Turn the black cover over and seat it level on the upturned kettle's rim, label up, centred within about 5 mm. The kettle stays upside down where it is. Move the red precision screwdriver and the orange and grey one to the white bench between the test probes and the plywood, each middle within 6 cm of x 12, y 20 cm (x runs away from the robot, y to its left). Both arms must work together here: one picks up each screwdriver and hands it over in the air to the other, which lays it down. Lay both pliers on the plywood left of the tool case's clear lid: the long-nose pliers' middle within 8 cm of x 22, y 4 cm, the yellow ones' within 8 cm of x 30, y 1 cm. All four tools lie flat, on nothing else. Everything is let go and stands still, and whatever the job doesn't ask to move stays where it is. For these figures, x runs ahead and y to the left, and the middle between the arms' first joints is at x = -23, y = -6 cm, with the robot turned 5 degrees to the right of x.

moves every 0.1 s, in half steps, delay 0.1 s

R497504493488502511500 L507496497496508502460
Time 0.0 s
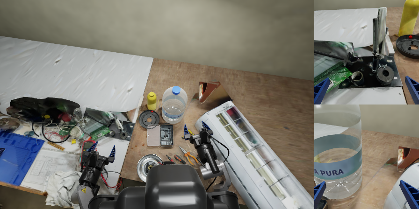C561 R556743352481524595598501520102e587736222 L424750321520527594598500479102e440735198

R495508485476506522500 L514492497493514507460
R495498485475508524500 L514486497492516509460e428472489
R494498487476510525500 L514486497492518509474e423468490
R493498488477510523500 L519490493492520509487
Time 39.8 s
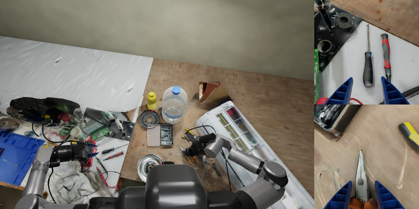C561 R545786320457589514576528559032e619696270 L407763316568568527537500407038e384692240

L498486499
L498488499
L498488499
L500492500
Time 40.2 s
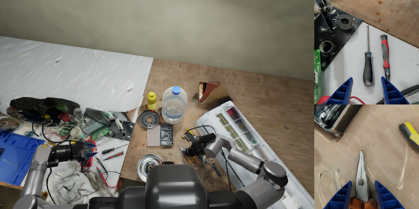C561 R545786320457589514576528559032e619696270 L407760316568568527537500407038e383690240

hold
Le499488502
Le499488502
hold
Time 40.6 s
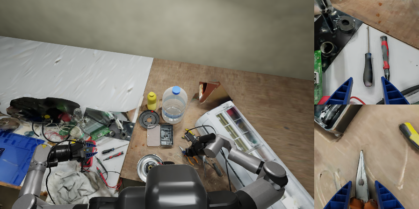C561 R545786320457589514576528559032e619696270 L407760315568568527537500407038e383689240

hold
hold
R500500500500500500468
R500500500500500500468
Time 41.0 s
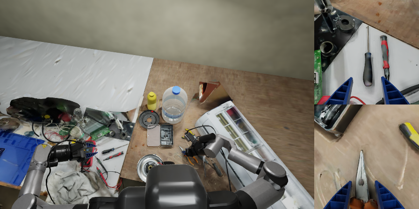C561 R545786320457589514576528559017e619696270 L407760316568568527537500407038e383689240

R500500500500500500484
R500500500500500500484
R500500500500500500484
R497470501 L515488495
R493440503 L530476491
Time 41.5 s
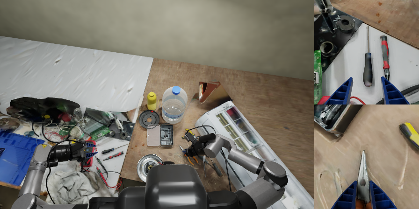C561 R544785320457589513576529558017e619695271 L408759316568568528537500407038e383687240

R495446508 L522482488
R474462519502502501490 L520486487500502500500
R453468524500506500490 L525480488
R441464528 L525478488499502497500
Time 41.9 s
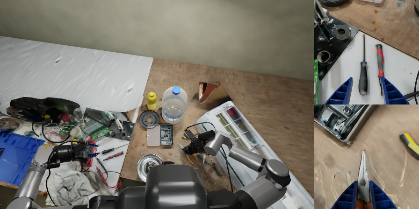C561 R540776323457589515578528556017e618693274 L414754314569567528536501407038e382682237

R439470527502502501490 L522482488
R437476530 L525482490
R434478528500502500490 L527480489
R432482527500504500490 L525480488500502500500
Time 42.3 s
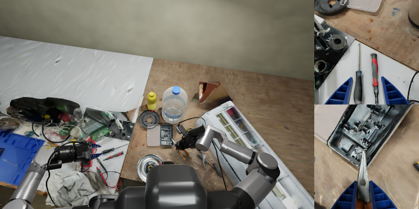C561 R527771329458589516579528554017e610697283 L419750312570567527536501407038e382676234

R430484526502504501490 L525480488
R431486522502504501490e446526534 L525480488
R430492516500504500490e443528532 L525480488498502499500
R426496514 L525480488
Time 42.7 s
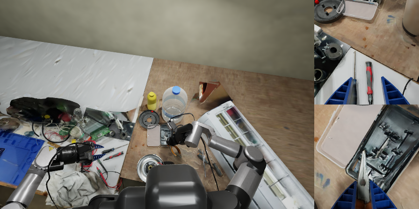C561 R513769333459589518581528551017e599701290 L425745310570566526534500406038e383672232

R427498512502504501490 L525480490
R430504509500506500490 L525480490500502500500
R427508502 L525480490
R430508502500504500490 L524480489
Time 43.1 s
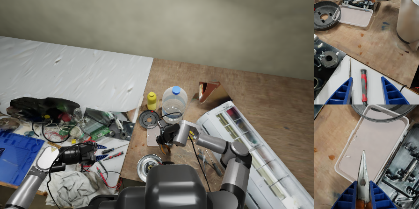C561 R499770335459589519583528549017e587705296 L431741308571566525533500406038e383672229

R430510502 L524480489501502498500
R428512501499502502490 L525480490
R430510502499504502490 L527480489
R430510502500506500490 L525480490
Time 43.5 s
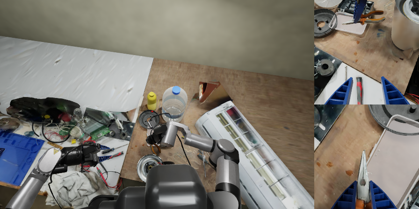C561 R484773336459589520584528546017e573707299 L436736305572566524532500405038e383672226

R427510502e428514501 L525480490501502498500
R428510501500504500490e429512499 L524478489
R442520500 L524478489
R457526500 L523480491
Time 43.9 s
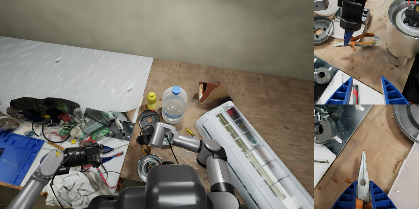C561 R472775336460589522586528543017e561709299 L441732304572565524531500405038e383672224

R471528500 L519484493502502501500
R476520501500502500490 L515488495
R487520501 L513490494
R493518500 L510490495
